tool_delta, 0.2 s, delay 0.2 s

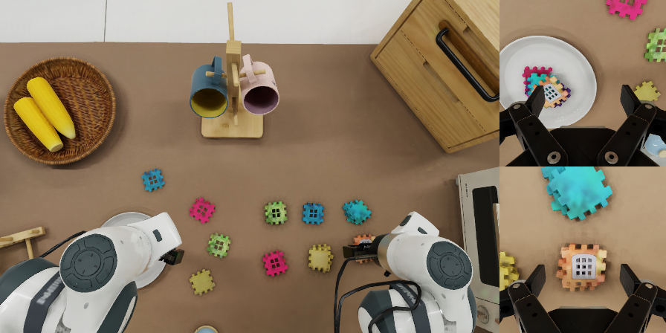R 299 890 -70, -3 100 0, 99 3 11, 87. L -208 795 -57, -2 100 -1, 95 2 -30, 87. Camera 911, 1 99 15, 100 -1 0

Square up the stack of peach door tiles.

R502501503499500501501 L500500500500500500501
